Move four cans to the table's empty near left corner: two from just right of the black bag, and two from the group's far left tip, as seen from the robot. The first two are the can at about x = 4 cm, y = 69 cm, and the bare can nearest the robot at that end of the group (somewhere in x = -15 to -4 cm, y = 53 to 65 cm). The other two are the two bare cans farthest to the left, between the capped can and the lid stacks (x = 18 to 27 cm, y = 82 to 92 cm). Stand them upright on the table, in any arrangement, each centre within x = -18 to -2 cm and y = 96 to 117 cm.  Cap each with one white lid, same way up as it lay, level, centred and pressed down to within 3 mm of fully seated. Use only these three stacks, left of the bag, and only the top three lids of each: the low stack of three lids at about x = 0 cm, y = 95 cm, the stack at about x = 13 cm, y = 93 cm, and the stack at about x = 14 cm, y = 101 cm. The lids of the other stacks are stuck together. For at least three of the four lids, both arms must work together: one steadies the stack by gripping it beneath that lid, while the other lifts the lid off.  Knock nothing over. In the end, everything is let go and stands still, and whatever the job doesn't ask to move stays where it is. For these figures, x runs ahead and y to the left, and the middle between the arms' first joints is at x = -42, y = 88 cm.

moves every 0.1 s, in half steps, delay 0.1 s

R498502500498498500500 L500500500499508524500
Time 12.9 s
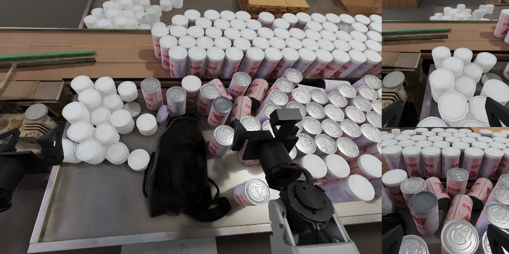C563 R545591303494534594600499506089e550585144 L418592294492533594600501508089e434585136

R504502500 L498504496496514540500
R504502500496498498500 L496504496493520554500
R504500500 L492504498495518552500
R502500502494498498500 L494504498495518554500
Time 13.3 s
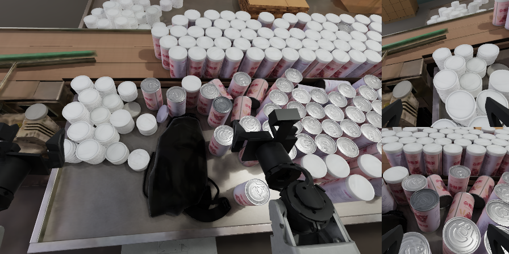C563 R545592303493536593600499508089e550585144 L419591295492533594596526498089e423584135

L496506496495516550500
R500498504496496498500 L498506496495518552500
R504498504 L492502498495516552500
R502500502494494496500 L494504498495518554500
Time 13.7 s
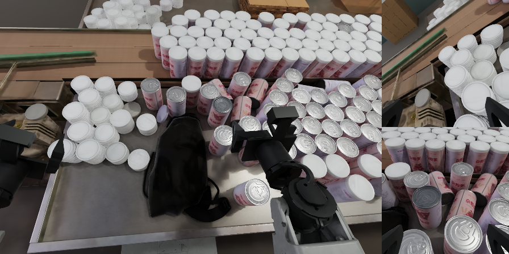C563 R544592303491539592599498510089e552586145 L419592294492534594581557486089e405580136

R504500502494496496500 L494502500495518550500
R502498504492494496500 L494500500494526570500
R498500504490492495500 L492500498492532592500
R496502504488490493500 L494500500491540612500e320408585
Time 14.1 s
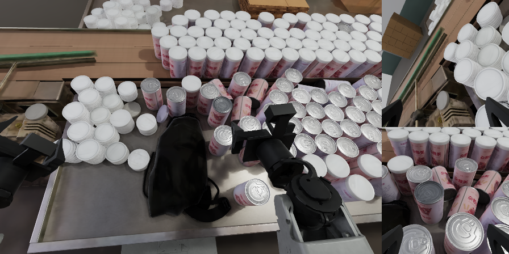C563 R543593302488545589599497515089e556586147 L419592294491534594554581476089e387574141

R496500504488490493500 L492500500490546630500e309388607
R496500504486490493500 L488496499489552648500e308374625
R496500504486490493500 L484494501490558664500e317366635
R498498506488490493500 L476492501489562678500e331364636
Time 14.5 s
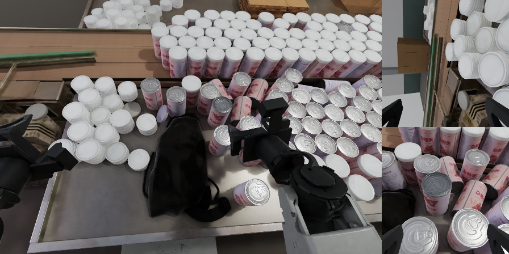C563 R541594302483554582597495523089e562587151 L422593294494536593511593465089e369566150

R498498506488490493500 L470490500490564690500e352368631
R498500506486490493500e554498537 L462486502494566698500e372376620
R496500506486488495500e556496539 L458484503494568702500e393386606
R500498506488488493500 L452482503495568706500e412398591
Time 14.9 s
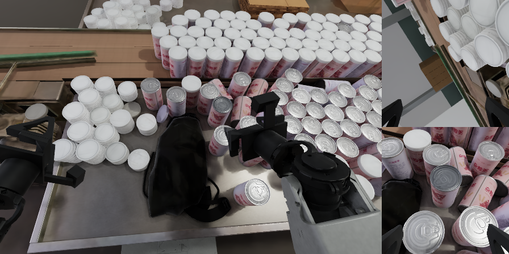C563 R538595302478563575595495532089e570587157 L424594294497537593449579466089e355555163

R500500506488490493500 L469482520494558670492e443434581
R502504504487488489500e699426588 L486482539490548630492e471468574
R502506504483486489500e704410603 L510480559487536587500e499504574
R506506504483486487500e694406610 L536482568481526549500e522534573
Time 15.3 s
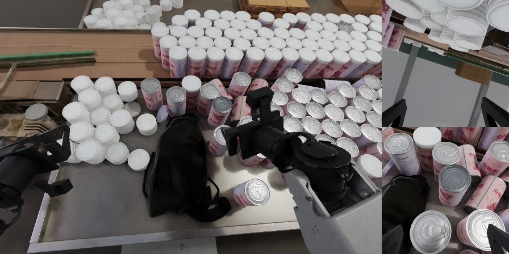C563 R536595302474566570593496537089e587583165 L424595295497541591404525485081e348549174

R508508502481488487500e674406609 L550486567481518523500e532546568
R510508503481488487500e658404610 L560490562479514509500e542552569
R512508503481488487500e642402609 L561498556478514505500
R514506505481488487500e624406604 L555502549478512505500
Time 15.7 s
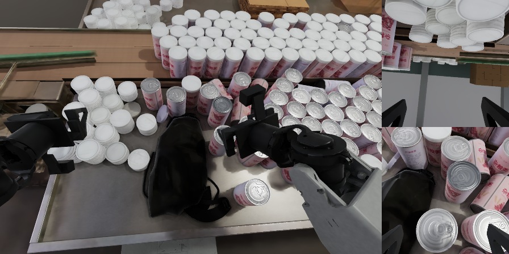C563 R533596301472572564590497543089e604574176 L433592308500553585400507495081e354556187

R516504507483488487500e606410601 L555502551478512505500
R515500511485488487500e588416594 L559502552478514505500
R515496513489490489500e569426582 L557496554480512503500
R515492519493492492500e554436571 L555496553480512503500
